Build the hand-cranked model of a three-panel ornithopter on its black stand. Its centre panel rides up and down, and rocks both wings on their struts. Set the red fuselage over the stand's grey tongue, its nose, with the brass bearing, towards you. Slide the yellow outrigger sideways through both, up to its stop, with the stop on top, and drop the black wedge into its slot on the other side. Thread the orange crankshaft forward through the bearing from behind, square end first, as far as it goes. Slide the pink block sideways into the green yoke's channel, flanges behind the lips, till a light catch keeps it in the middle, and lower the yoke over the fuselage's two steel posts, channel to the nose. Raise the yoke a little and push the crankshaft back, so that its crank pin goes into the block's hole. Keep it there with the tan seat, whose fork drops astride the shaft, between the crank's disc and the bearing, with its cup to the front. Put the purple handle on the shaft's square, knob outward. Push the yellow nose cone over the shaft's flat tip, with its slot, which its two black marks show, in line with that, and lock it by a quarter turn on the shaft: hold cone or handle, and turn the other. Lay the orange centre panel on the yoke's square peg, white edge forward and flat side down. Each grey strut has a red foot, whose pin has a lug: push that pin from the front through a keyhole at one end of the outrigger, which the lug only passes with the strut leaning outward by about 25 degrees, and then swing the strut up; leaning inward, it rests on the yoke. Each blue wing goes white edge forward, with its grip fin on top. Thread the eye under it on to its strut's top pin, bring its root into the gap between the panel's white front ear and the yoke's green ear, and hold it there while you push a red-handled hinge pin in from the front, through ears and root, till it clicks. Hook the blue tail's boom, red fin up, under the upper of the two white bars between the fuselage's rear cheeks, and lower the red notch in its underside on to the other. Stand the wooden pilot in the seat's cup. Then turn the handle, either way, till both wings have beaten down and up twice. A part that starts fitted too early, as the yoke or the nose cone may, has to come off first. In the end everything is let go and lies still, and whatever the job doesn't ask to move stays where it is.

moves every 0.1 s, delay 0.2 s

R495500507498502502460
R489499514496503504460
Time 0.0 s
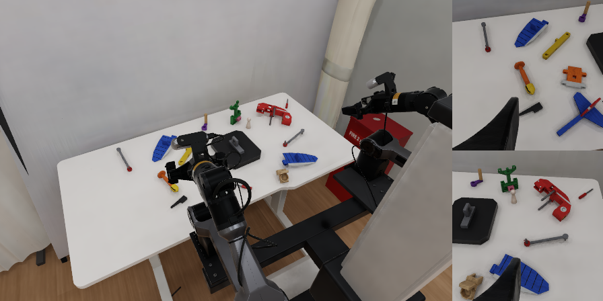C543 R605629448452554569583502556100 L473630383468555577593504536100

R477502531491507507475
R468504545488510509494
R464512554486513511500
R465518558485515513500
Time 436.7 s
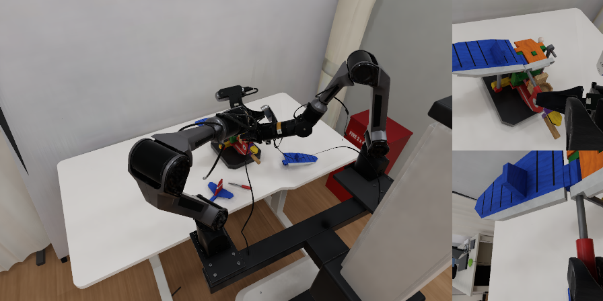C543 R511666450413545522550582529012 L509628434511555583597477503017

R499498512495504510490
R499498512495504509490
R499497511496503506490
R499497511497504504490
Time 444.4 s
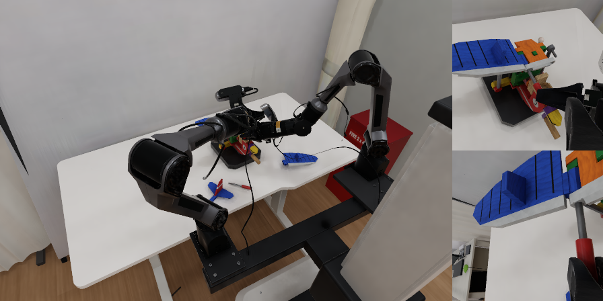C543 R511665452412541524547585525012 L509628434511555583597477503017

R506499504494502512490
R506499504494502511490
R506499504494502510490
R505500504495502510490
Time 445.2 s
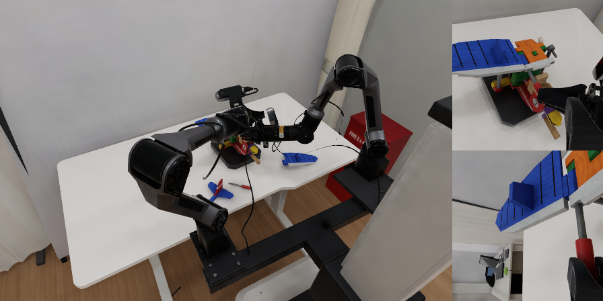C543 R511664452406526521530594516012 L509628434511555583597477503017

R499504500506499487490
R498505500506499486490
R498505500506499486490
R499504499506499487490
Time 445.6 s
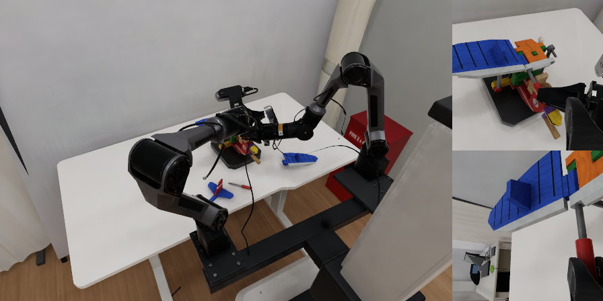C543 R510664452409535522540589522012 L509628434511555583597477503017

R500504496506499487490
R501503493506498488490
R502501495503499494490
R504499497500500501490
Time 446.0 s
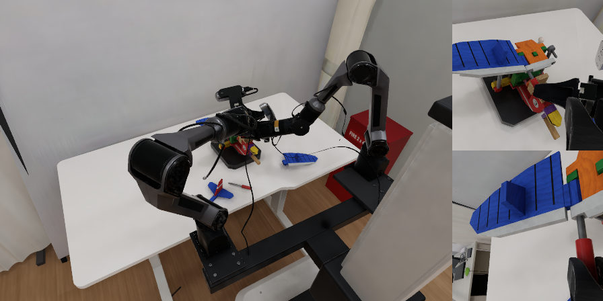C543 R510665454415545526551582527012 L509628434511555583597477503017

R504499495496499507490
R504499495494499512490
R504499495495498510490
R504499495497498506490
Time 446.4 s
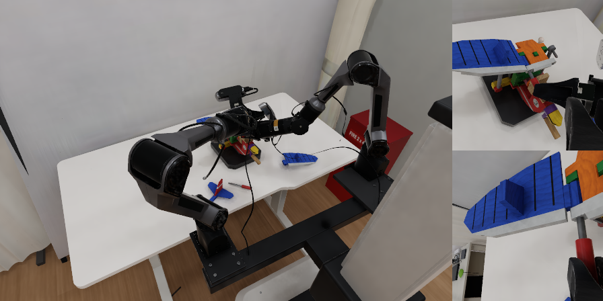C543 R510665454413542526548584525012 L509628434511555583597477503017

R503500495
R503500495
R503500495
R503500495
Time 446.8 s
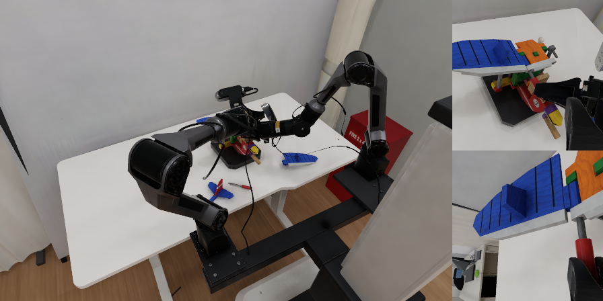C543 R510665454411539525544587523012 L509628434511555583597477503017

R503500495
R502501495
R502501496
R501501496
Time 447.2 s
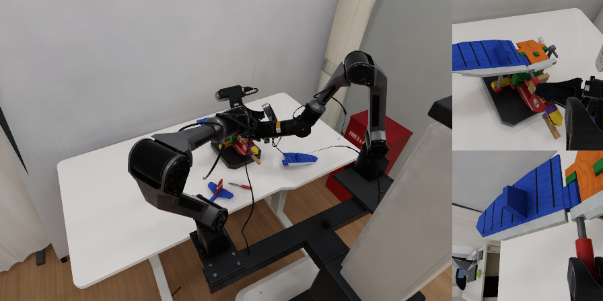C543 R510665454411538525543587522012 L509628434511555583597477503017

R501501496
R501501496
R500501497
R500501497
R500501497
R500501497
R500501497
R500501498
R500501498
R500501498
hold
R501499500500501500490
R501497502
R500500503496500507490
R500503504493499513490
